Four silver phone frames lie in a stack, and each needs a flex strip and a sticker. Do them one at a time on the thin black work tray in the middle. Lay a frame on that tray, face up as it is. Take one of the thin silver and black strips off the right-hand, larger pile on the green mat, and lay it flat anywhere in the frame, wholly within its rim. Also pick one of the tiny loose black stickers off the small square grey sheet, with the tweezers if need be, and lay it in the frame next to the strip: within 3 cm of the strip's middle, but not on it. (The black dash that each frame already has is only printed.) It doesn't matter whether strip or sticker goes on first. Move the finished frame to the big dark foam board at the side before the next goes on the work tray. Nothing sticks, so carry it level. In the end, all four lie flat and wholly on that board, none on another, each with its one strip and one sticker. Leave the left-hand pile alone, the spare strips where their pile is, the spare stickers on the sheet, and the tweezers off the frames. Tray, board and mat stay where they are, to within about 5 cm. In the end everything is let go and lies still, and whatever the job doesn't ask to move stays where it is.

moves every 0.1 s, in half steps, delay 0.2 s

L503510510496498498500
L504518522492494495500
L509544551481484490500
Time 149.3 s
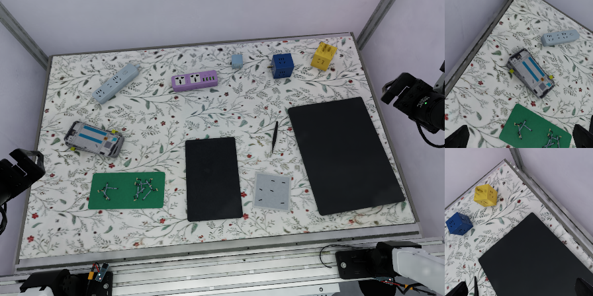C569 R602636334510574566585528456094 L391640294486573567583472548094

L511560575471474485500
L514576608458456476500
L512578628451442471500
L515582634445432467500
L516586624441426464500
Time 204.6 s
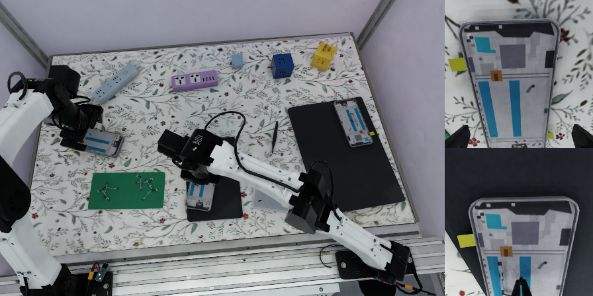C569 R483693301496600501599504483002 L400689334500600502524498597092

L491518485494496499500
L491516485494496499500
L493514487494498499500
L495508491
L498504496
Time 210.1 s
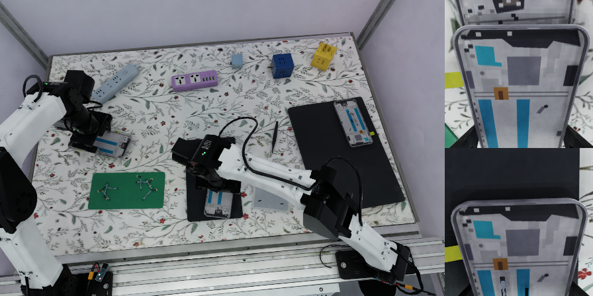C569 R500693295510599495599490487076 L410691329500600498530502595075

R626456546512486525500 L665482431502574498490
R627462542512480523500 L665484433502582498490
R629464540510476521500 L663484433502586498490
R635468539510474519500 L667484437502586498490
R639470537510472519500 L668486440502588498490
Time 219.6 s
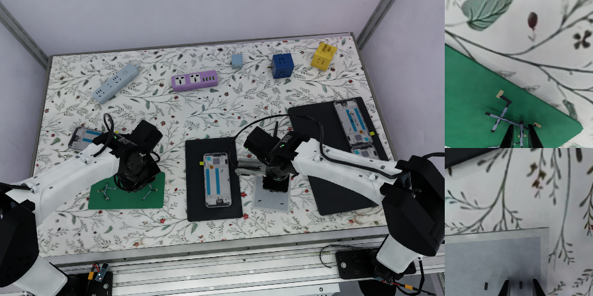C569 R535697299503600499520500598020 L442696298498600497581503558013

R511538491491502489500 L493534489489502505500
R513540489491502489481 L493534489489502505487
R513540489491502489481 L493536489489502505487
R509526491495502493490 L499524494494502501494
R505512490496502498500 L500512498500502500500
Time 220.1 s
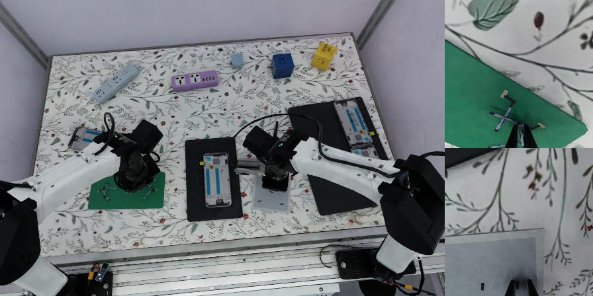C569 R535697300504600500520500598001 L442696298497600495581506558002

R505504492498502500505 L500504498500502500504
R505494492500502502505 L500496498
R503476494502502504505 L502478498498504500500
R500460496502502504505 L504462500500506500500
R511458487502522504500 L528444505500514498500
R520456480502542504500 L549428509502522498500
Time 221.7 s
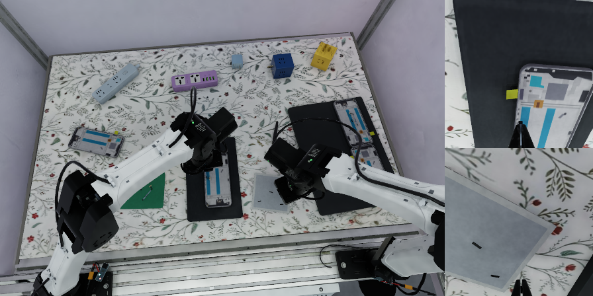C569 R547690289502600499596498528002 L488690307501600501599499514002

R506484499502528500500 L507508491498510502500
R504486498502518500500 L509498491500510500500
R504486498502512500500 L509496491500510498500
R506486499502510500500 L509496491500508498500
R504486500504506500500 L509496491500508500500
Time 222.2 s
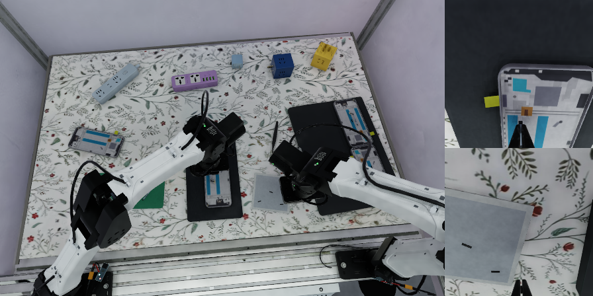C569 R548690287502600498600498510002 L489693306499600499599501511002

R504490500 L509496493500508498500
R502494502 L509496493500508498500
L507496495
L506496497
L506496497
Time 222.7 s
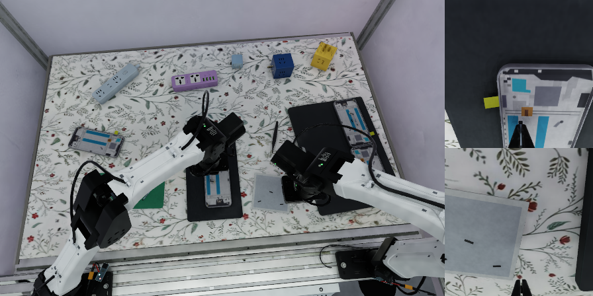C569 R548688287501600499600499506002 L489693306499600499600501508002

R502502502 L504496498
R502502502 L502496500
L502496500
hold
hold
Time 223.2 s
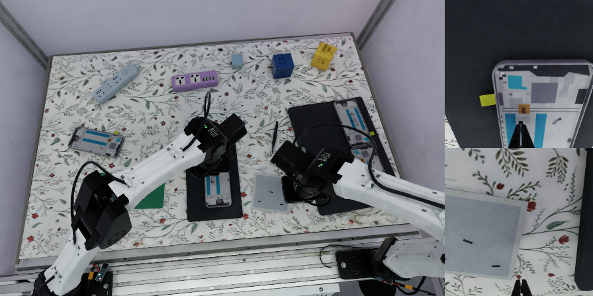C569 R548688287501600499600499507002 L489693305499600499600501507002

hold
hold
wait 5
L500496502500498500511
L500494500500498500511
L500494500500500500508
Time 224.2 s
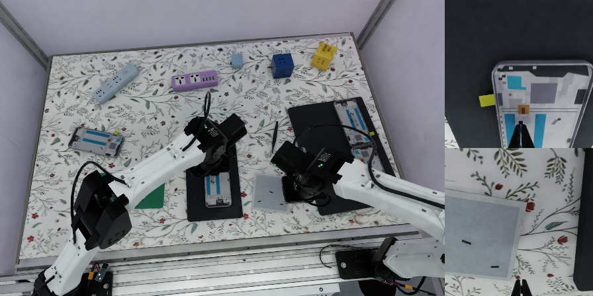C569 R549688287502600499600498507002 L489693305499600499600501507004

L500492500
L502478502502498498500
L504464504505498494500
R487498505 L499452506505500494500
R475496508 L495442508505500494500
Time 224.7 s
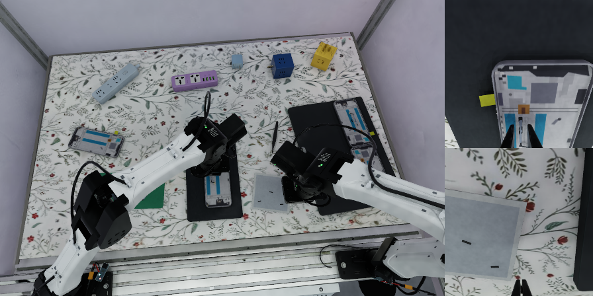C569 R548688287502600499600498507002 L489693305499600499600501507012

R440496518 L462442517505490494500
R405494531 L429448523504482496500
R365492543502504504500 L378462537502462498540
R347492546501506506500 L344478552502446498540
R339492547501508506500 L329490562502432498540
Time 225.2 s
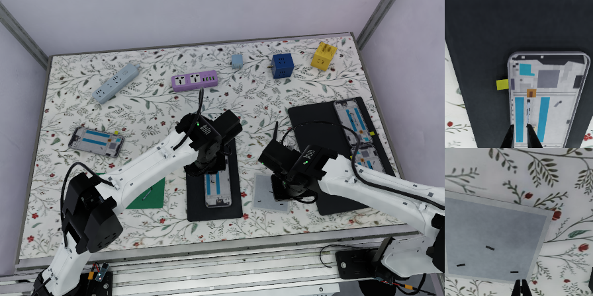C569 R537688291501600500599499510002 L482686306500600499599500512027

R339494545501510506500 L331496564504424498540
R350494540499510506500 L338498561504420498536
R360496535500510504500 L338500557504416498518
R393506524496508498500 L334498555502414498500
R422518517493508493500 L332498552502412500500
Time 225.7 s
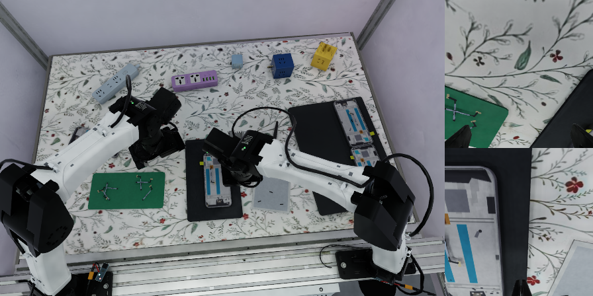C569 R503689301495600504599505510002 L449685316500600499584501555092

R468526503491508489500 L330498550502416500500
R498528496489508487500 L331500546500418500500
R513516489491508489500 L337504541500428502500
R507500493495506493500 L346506540498436502500
R500494498496506498500 L382526533498452502500
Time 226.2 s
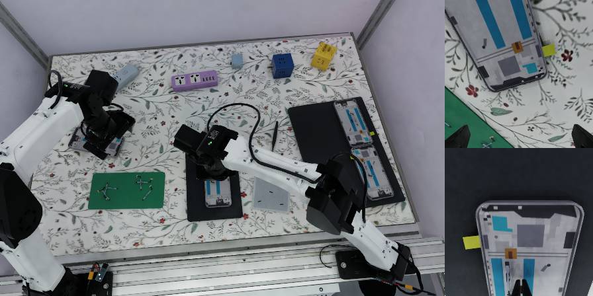C569 R493694303499600501600501509002 L416685327500600500544500590092

R496494500 L415550526496466502500
L455568508492482501500
L478570504494490501500
L488556499494494501500
L488544497494494501500
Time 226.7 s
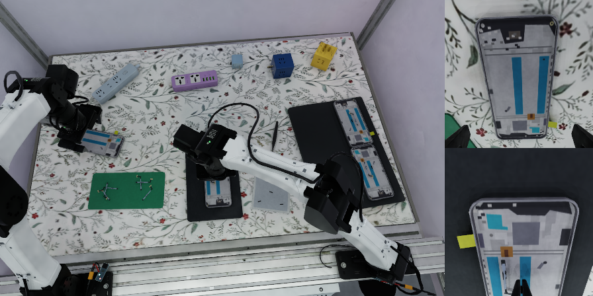C569 R493693303500600501600500508002 L401688332501600502525498597092

L488534499494494501500
L488532495494496501500
L489532493492496501500
L489532493492496501500
L489530491492496501500
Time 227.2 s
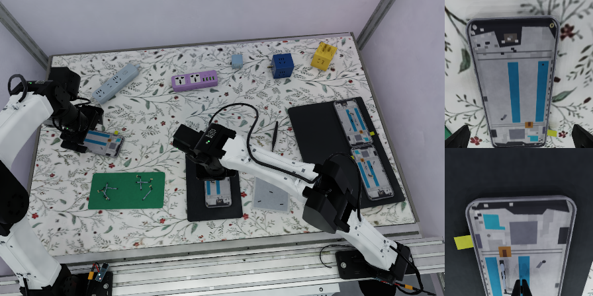C569 R493693303500600500600500506002 L401689333501600503524497597092

L489520493494496501500
L490506495
L494498499
L498496500
hold
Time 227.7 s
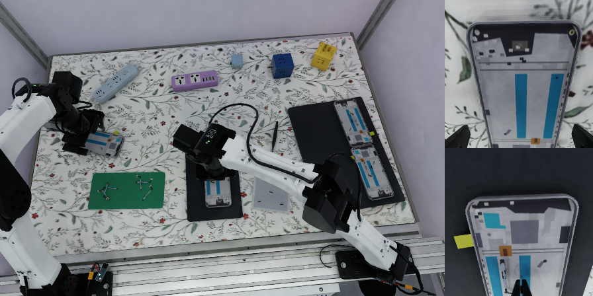C569 R493693303500600499600500506002 L399694331501600499522501597092

hold
hold
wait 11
R500500500502500502509 L502504502
R500498500502500502509 L500510502
R500492500502500502506 L500516502
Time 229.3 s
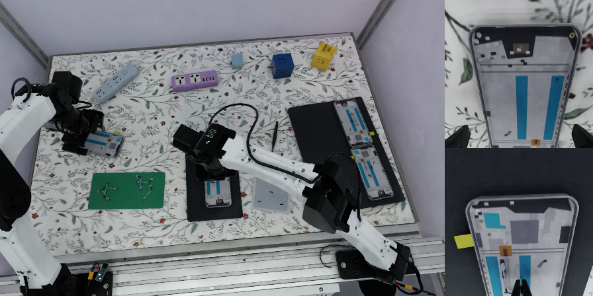C569 R493693303500600500600500506005 L399694331500600499522501597092

R502484498502500502500 L500522502
R502476498502500504500 L500522502
R502468500504498504500 L500518502
R502466500504498504540 L500516502
R502464500503498506540 L500514502
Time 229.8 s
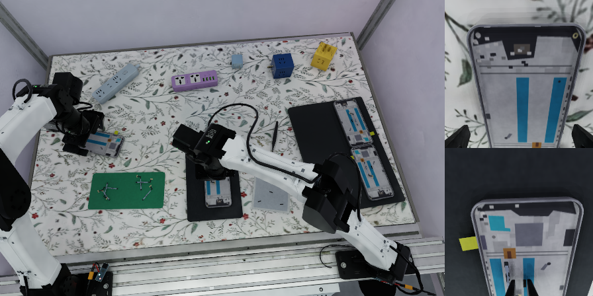C569 R492693303499600500600501506010 L399694331500600499522501597092

R502466500503498506540 L500514500
R502466498504498504540 L500514502
R500470498504496504539 L500514500
R502472498502498504521 L500510500
R504480498502498502500 L500510500
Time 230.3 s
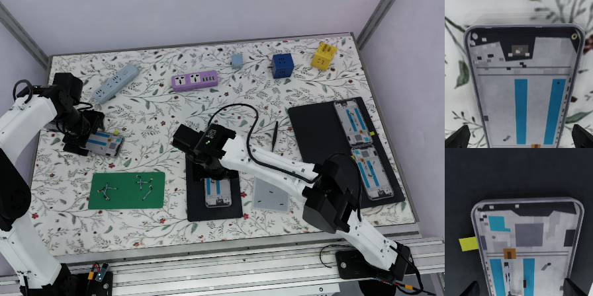C569 R492693303499600500600501506082 L399695331500600499522501597092

R504492498500498500500 L500508500
R507502495498498498500 L500504500
R508508497498498496500 L500500500
R509516495497498494500
R511522495497498494500
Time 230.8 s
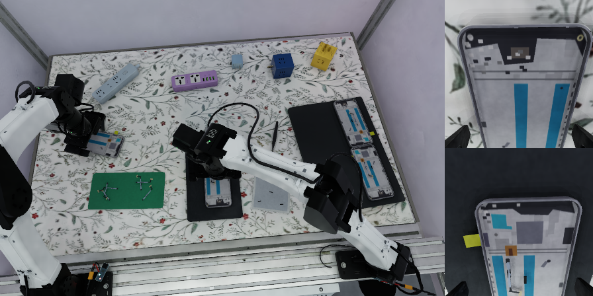C569 R492692304498600501600502507094 L399697331500600499522501597092

R511526495497498492500
R513530493495498491500
R511530493495498491500
R513530495495498491500
R511530493495498491500
R511528495495498491500
R511526493497498492500
R511524495497498492500
R509520495497498494500
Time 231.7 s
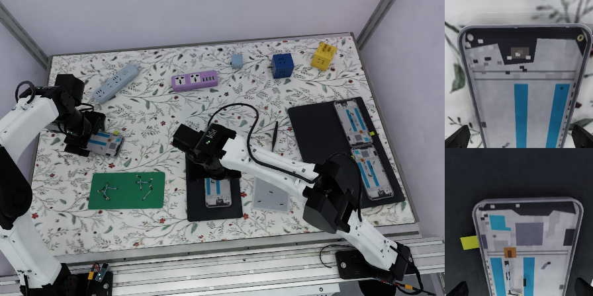C569 R492694303499600500600501507094 L399697331500600499522501597092

R508514497
R506506497
R504500498
R504500498
R504500498500500498475 L500498500502500500475
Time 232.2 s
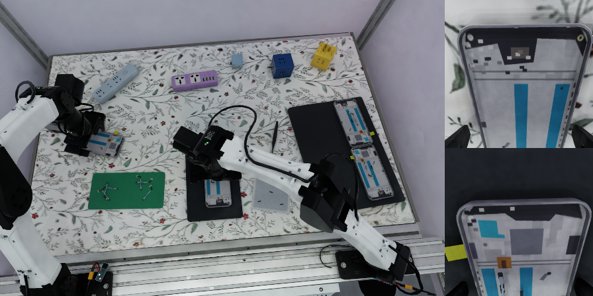C569 R493696303501600499600499507094 L399697331500600499522501597092

R504500500500500498475 L498498500502500500475
R504500500500500498483 L498498500502500500484
R502500500500500500493 L500498500502500500493
R506492501500500500493 L500486500502500500493
R508482497500500500494 L500474500500500500493
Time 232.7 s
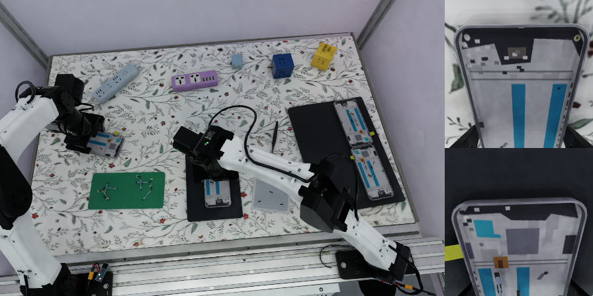C569 R493696303501600499600499508076 L399697332500600499522501597076

R519458494500500500504 L515450493
R531434491500500500490 L531428489
R560426504 L578428479504514500490
R579420520502500502504 L619432471508526499490
R603426556505500509500 L661448459508546499490
R618436586507500513500 L676470442502558498490
R631452603509496515500 L675486438500566500490
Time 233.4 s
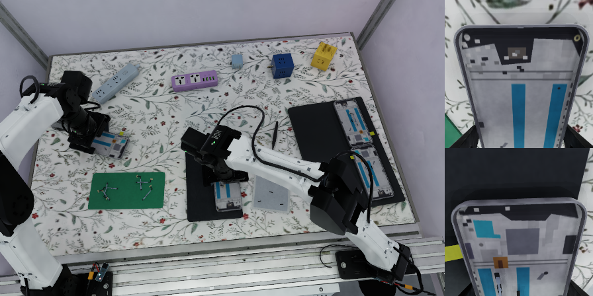C569 R503693301508600495599493509076 L409690328499600499530501595076

R628462607511492515500 L668494440500572500490
R625466604513486515500 L666490439500578498490
R621466602515484515500 L666490441502582498490
R625466602515482515500 L668488444502582498490
R629466603515484513500 L673490450502584498490
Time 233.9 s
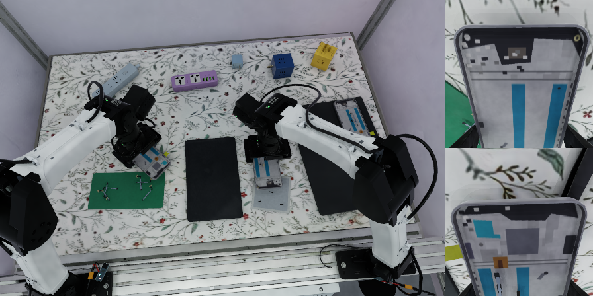C569 R532690316508599492599493508076 L443688316499600499569502573076

R633466603515484511500 L673498452500580500490
R633468601515484509500 L670506446498576502490
R620472590515484509500 L648506448496564504490
R605474582515486507500 L629504450496554504490
R568486567516486505500 L590502460496538504490
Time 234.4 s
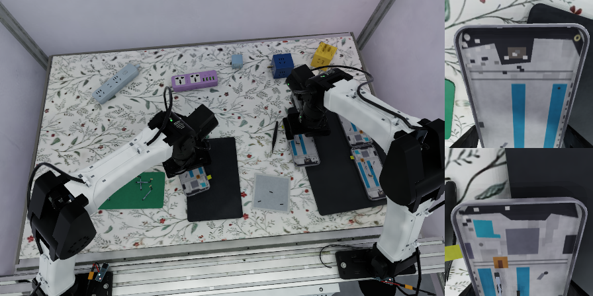C569 R563689333504600491599497512076 L481687305501600502597499526076

R537498556516488505500 L561502470496526504490
R510510543514492503500 L526502480495516506490
R501516534514496503500 L511500487496510504490
R499512530512498503500 L507500489496506502490
R502504526512500503500 L507502491
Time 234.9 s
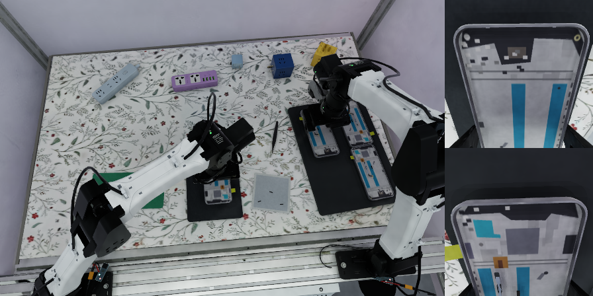C569 R572690339502600494598499518076 L494687301500600501599500510076

R502500524510500503500 L509502493
R502500520508502503500 L511502493
R502500518508502503500 L511502495
R502500518508502503500 L509502495
R502500516506502501500 L506502497
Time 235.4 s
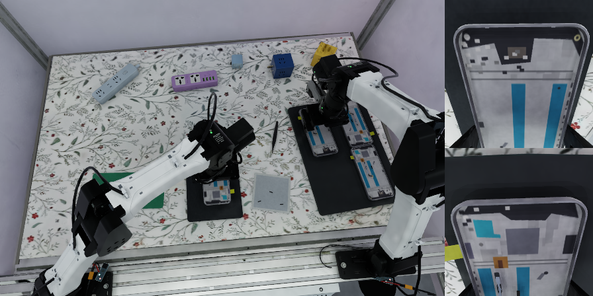C569 R572691340502600496598499519076 L493687300499600500600501509076

R503498512 L505502494
R503498506 L502500496
R502498504
R502498504
R500498504
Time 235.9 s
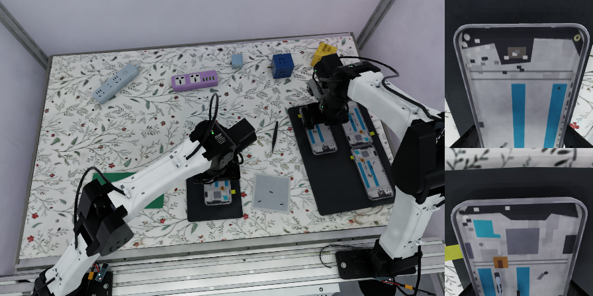C569 R572691342501600498598499518076 L494687300499600500600501508075

hold
R500498504
R500496504
R500494504
R500494504
R500496502
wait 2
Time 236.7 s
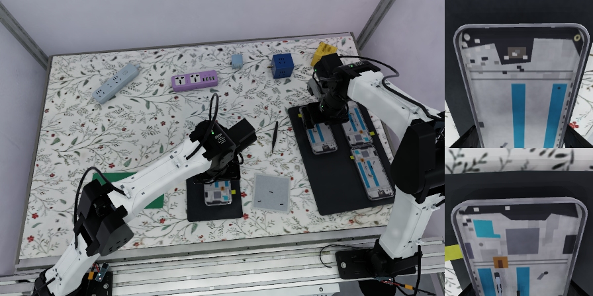C569 R572691342501600498598499518076 L494687300499600499600501508075

hold
R500504500 L500506500
R500508502500502502500 L502510500
R500514502 L502516500
R498518502 L502520500
R498522502 L502524500
R498526498 L502524500
R498522496 L502524502
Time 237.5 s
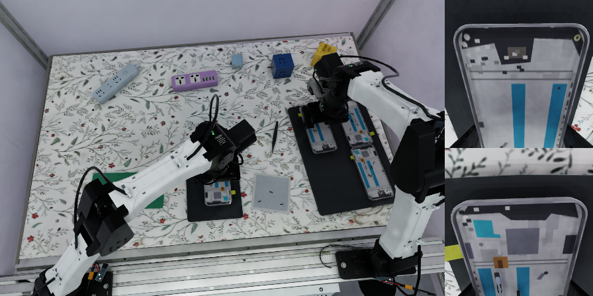C569 R572692343501600499598499518076 L494689300499600499600501508075

R499520494 L504522502
R501518490496502500519 L504522502
R501516488496502500519 L504522502
R501514488496502500515 L502524500
R501512488 L502522502
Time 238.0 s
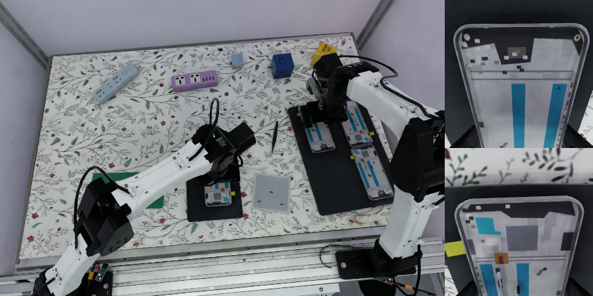C569 R572692344501600500598499518093 L494693300499600499600501508075

R501494490 L504516502
R501476490 L502512502
R499466490 L502508500502500500519
R497456492 L500508500502500502519
R486454483500496502500 L500504500500500502516
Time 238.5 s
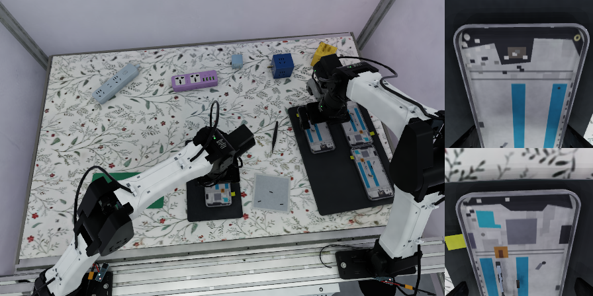C569 R572692343501600498598499518094 L494694300500600500600500508077

R477454468502492502500
R457456444502482502500 L502486502502500498500
R441454424502472502500 L506470503505500494500
R421462402502456502500 L508456505507500493500
R412472393502444502500 L509442507509500489500
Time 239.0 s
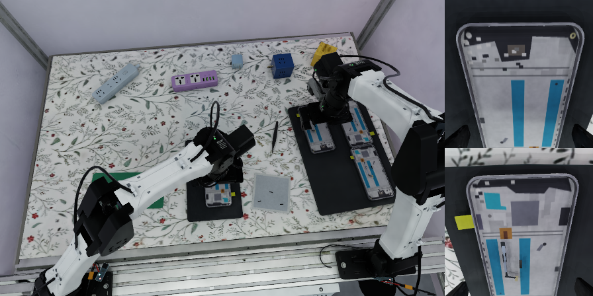C569 R570688338502600497598499522094 L494695300500600500600500508093

R412482387502434502460 L502436504509500489500
R412484391506430505460 L494430503509502489500
R410484393506426505460 L462438496507510493500
R410484393505424507465 L435454490504520496500
R411484397505426507470 L395468484502538498500
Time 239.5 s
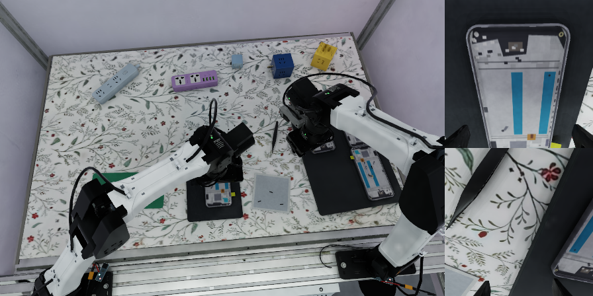C569 R553686317503600496583499556049 L493689299503600502600497507093

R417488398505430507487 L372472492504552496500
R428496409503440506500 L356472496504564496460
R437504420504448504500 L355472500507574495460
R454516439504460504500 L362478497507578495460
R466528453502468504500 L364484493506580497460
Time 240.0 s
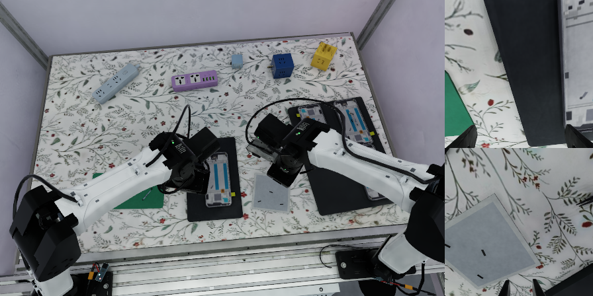C569 R537686298503600498553500585020 L467686293498600497598501480055

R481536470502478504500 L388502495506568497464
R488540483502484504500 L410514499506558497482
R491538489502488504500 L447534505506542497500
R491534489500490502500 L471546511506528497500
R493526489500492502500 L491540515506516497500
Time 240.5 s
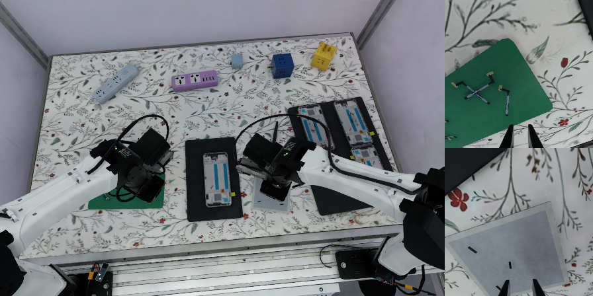C569 R534692294502600500543499590020 L444688288498600496584500446013

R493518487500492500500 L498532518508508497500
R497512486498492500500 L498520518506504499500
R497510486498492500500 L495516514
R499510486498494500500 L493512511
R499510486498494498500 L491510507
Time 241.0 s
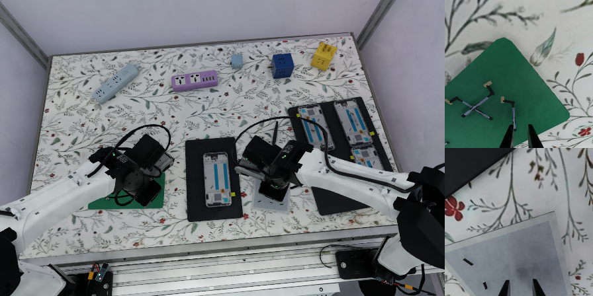C569 R533694294501600501542499591020 L444692289500600499579499439013

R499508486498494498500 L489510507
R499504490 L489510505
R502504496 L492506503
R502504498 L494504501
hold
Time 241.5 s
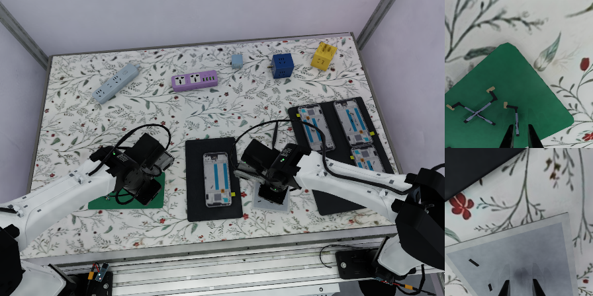C569 R533695292501600500539499592020 L444694290500600499580499439013

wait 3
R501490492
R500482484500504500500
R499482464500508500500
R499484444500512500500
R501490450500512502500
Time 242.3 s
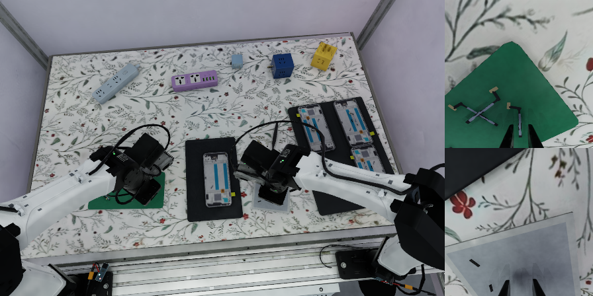C569 R533695291502600500539499592020 L443694290499600499580500439013

R497492468502512504500
R495490491503512506500
R494488499503512506500
R496488502503510506500
R496488504501508506500
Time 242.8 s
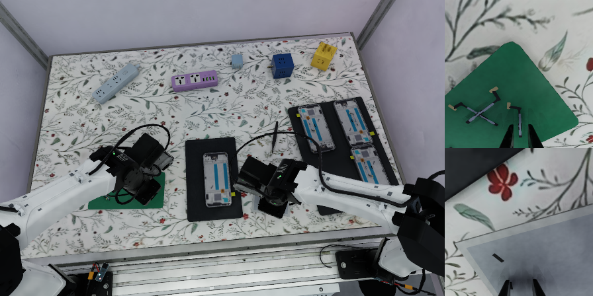C569 R533696284504600499540500592020 L443694290499600499580500439013

R496488504501508506500
R496488502501506506500
R496488502501506506500
R494488501502504504500
R496490502
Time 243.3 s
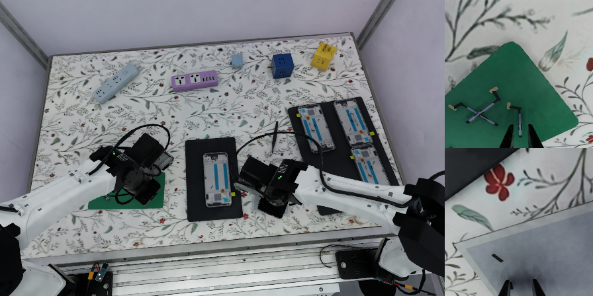C569 R533696284503600499542499591020 L443694290499600499580500439013

R496494502
R498494502
R498496502
R498496502
R498496502
R498496502
R498496502
R498496502
R498496502
hold
